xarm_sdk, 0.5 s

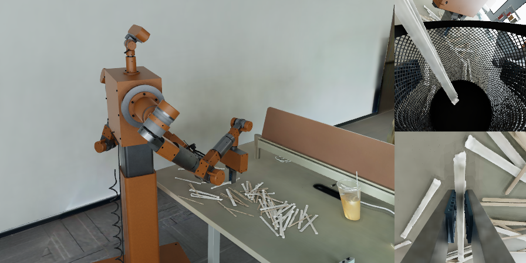R 446 -53 38, -1 -1 -100, 20 -98 0, 8. L 311 56 113, 42 -81 -41, -51 -58 63, 88. Base. Camera -349 -1537 895, 36 87 -34, 92 -38 0
right.set_servo_cartesian([445.9, -52.7, 38.2, 179.8, 0.7, 11.4])
right.set_gripper_position(79)
left.set_servo_cartesian([310.6, 56.3, 112.8, 122.7, -41.4, 4.6])
left.set_gripper_position(847)
base.move(0.0, 0.0, 0.0)

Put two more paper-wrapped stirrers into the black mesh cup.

right.set_servo_cartesian([448.8, -51.6, 61.2, 179.9, 0.0, 11.4])
right.set_gripper_position(0)
left.set_servo_cartesian([310.3, 56.4, 112.7, 122.7, -41.4, 4.6])
left.set_gripper_position(716)
